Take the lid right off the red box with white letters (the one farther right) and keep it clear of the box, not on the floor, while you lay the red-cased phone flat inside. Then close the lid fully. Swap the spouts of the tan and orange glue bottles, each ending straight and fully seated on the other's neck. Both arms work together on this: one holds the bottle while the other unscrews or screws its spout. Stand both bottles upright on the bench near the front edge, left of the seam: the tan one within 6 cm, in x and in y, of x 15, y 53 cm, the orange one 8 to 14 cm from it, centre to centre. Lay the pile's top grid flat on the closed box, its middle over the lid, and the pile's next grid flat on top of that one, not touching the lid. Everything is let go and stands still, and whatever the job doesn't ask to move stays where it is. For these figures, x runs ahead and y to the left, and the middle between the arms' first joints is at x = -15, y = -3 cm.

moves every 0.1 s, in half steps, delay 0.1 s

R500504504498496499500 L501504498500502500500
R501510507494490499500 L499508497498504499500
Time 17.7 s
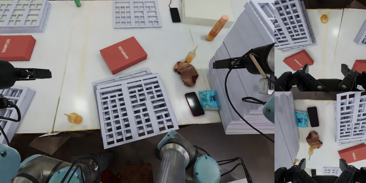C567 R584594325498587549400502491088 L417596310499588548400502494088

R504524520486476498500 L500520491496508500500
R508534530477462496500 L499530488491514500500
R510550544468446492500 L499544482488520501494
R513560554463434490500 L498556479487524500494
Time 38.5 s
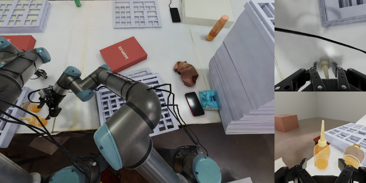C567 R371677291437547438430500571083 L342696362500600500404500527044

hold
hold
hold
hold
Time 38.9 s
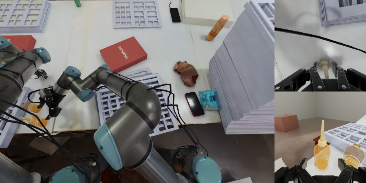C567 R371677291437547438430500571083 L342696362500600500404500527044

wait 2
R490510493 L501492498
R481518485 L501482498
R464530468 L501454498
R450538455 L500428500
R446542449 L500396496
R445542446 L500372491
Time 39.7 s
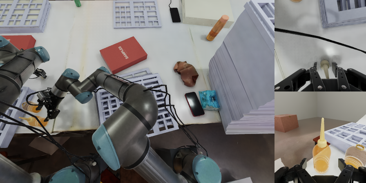C567 R367681287437547438430500571083 L342691362500600500404500527044

R455536455 L502358466
R464530464 L505352441
R476520476 L507352404
R485514484 L509356374
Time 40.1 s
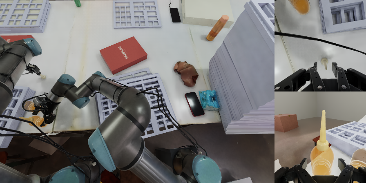C567 R362685282437547438430500571083 L342674357500600500404500527044

R491508491498500499460 L512360349
R495506496498500499460 L514364335
R497504497500500500460 L519376324500510500500
L526390318500516500500
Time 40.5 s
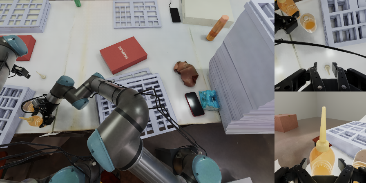C567 R361686281437547438430500571069 L344658340500600500404500527044

R499502497500500500460 L536414312500532500500
R500502500500500500460 L546434308500544500500
R500502500500500500460 L557458304500560500500
R500500500500500500460 L565478301500572500500
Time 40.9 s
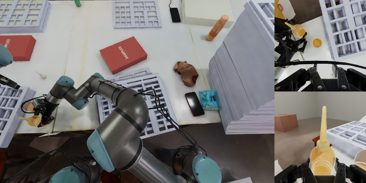C567 R360686281437547438430500571060 L348648320500600500408500538044

L568496313500572500500
L568508327500566500500
L564522356500550500500
L559530382500534500500
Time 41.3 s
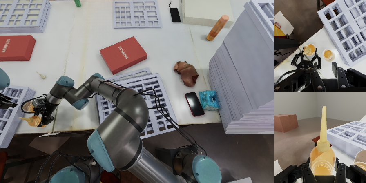C567 R360686281437547438430500571060 L357647295500600500424500565044

L546530413500520500500
L537526438500510500500
L525518461
L514510478
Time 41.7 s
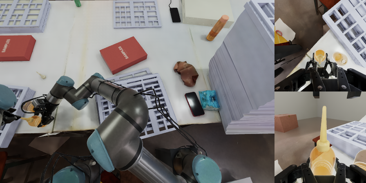C567 R360686281437547438430500571060 L362650285500600500430500571044

L508506488
L504502495
hold
hold
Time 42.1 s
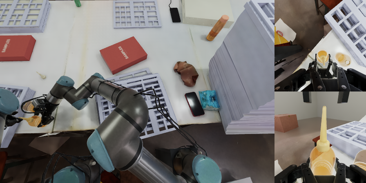C567 R360686281437547438430500571060 L363651283500600500430500571044

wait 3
L498512499
L498524499
L498548499
L498568499
L498580499
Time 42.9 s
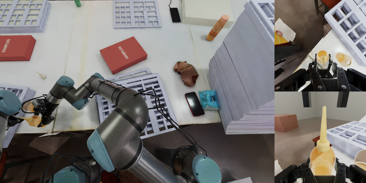C567 R360686281437547438430500571060 L363655284500600500430500572044

L498588499
L499580497
L499570497
L499554497
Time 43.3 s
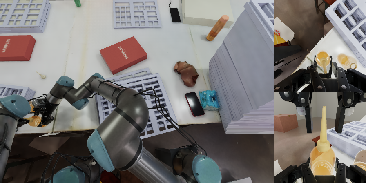C567 R360686281437547438430500571060 L363664284500600500430500572044

L499540497
L498526499
L498516499
L498510499500500500460
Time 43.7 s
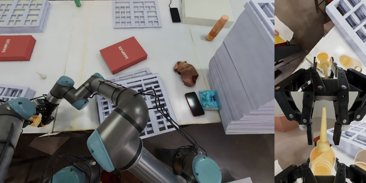C567 R360686281437547438430500571060 L363669283500600500430500572044

L498506499500500500460
L499504497500500500460
hold
L499502497500500500470
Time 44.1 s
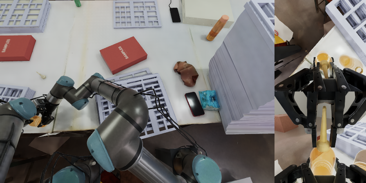C567 R360686281437547438430500571060 L363669283500600500430500572026

L498502499500500500475
L498502499500500500475
L498500499500500500475
L498500499500492500490
L498498499500484500490
L500498500500460500490
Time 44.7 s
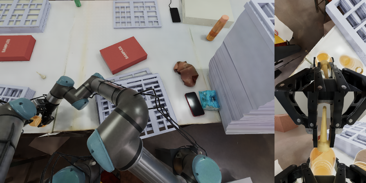C567 R360686281437547438430500571060 L363670283500600501430500571026

L500498500498438499490
L501498498498412499490
L501498498498392499490
L500498500498380499490
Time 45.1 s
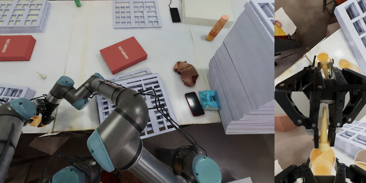C567 R360686281437547438430500571060 L363669283500600500413500549026

L500498500500372500490
L500498500500368500490
L500498500500368500490
L500498500500366500490
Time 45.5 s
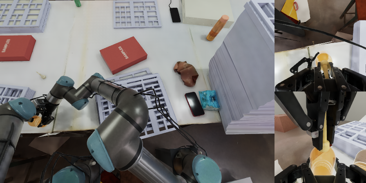C567 R360686281437547438430500571060 L363669283500600500400500504026

L500498500500366500490
L500496500500368500490
L500494500500370500490
L500490500500386500490
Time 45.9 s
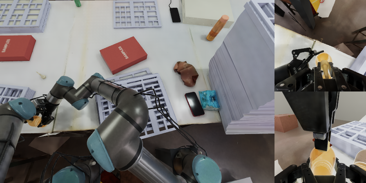C567 R360686281437547438430500571060 L363669283500600500417500444026

L500484500500402500490
L500468500500432500490
L500454500500458500490
L500448500500476500490
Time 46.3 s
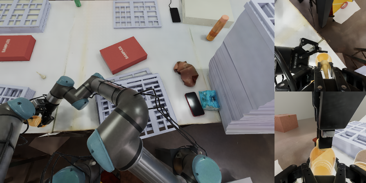C567 R360686281437547438430500571060 L363667283500600500443500418026

L500446500500488500490
L499458502
L499470502
L499482502
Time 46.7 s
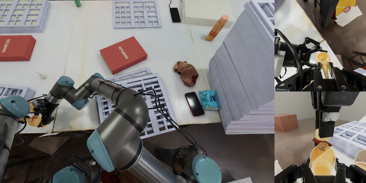C567 R360686281437547438430500571060 L363662283500600500447500415026

L499488502
L499492502
L499494502
hold
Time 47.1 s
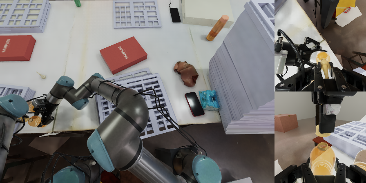C567 R360686281437547438430500571060 L363661283500600500448500415026

hold
hold
hold
hold
R500500500500500500524
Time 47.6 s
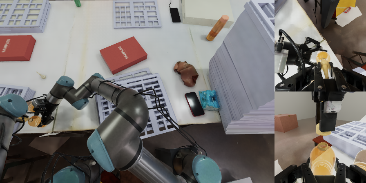C567 R360686281437547438430500571060 L363660283500600500448500415026

R502500501500500500524
R502500501500500500524 L498502504500506500490
R502500501500500500524 L497502507500514500490
R506496505500500500519 L486502520500532500490
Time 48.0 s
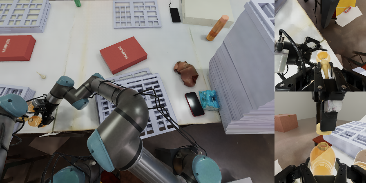C567 R361686281437547438430500571080 L363660284500600500447500415025

R508492510 L479500532500546500490
R522482523 L468500547500568500490
R535472534 L458500558500582500490
R543462550 L452500566500594500490
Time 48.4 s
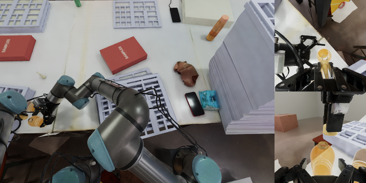C567 R362685283437547438430500571084 L360661288500600500430500429025

R549456562500502500500 L450500572500602500490
R536458576500506500500 L449500573500604500490
R520462586500508500500 L449500573500606500490
R491472597498512499500 L451500568500596500490
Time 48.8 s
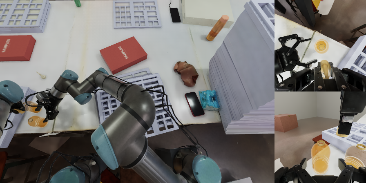C567 R367680291436547439431500572084 L354661296500600500407500464025

R464478607500516500500 L456500561500588500490
R446488607500518500500 L465500548500568500490
R436498605498520499500 L474500537500552500490
R443500586500518500500 L483500523500534500490
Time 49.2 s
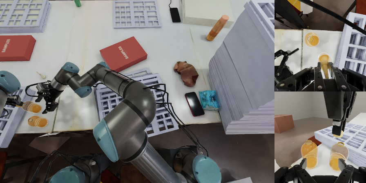C567 R364677302433547443435500576084 L349660302500600500400500495025

R453502569500514500500 L490500513500520500490
R468502545500510500500 L495500506498510499490
R480504528 L497500503
R489504515
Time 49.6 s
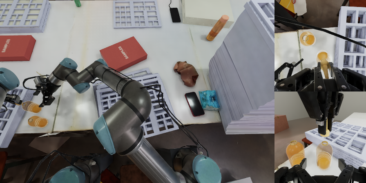C567 R358677310430547447440500580084 L348660305500600500400500506025

R494504508
R497504503
R499504502
hold
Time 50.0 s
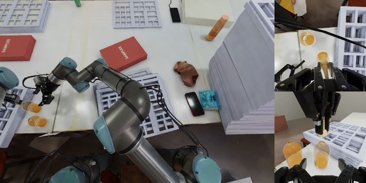C567 R357677312429547448441500581084 L348660305500600499400500506025

hold
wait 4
R492504494
R485508489
R471518478
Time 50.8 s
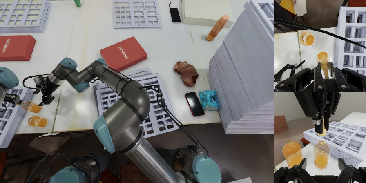C567 R357678312429547448441500581084 L348660305500600499400500506025

R459526466
R450532460
R445536457
R448534459
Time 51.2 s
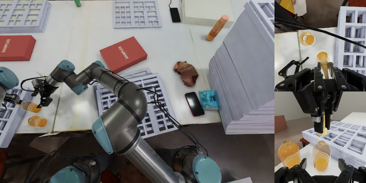C567 R352681308429547448441500581084 L348660305500600499400500506025

R451530462
R461524469
R470518475
R479512484
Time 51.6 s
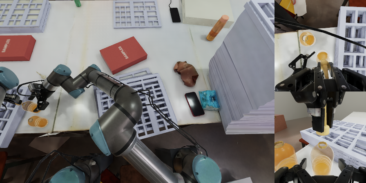C567 R347685304429547448441500581084 L348660305500600499400500506025

R487508490
R492504494500500500460
R495502496500500500460
R497500497500500500460
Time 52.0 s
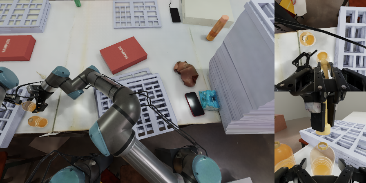C567 R345686303429547448441500581084 L348660305500600499400500506025

R497500497
R499500497500500500460
R499500497500500500460
R501500498500500500460
